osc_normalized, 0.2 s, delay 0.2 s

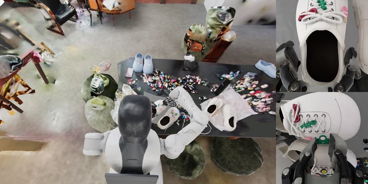R 456 -267 101, -5 38 -92, 69 -66 -31, 25. L 394 -165 60, 53 -52 -67, -70 -72 0, 99. Camera -152 -37 1364, 51 2 -86, 3 -100 0

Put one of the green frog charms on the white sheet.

[-0.007, -0.006, -0.007, -0.001, 0.004, 0.001, 1.00, 0.000, 0.000, 0.000, 0.000, 0.000, 0.000, 0.02]
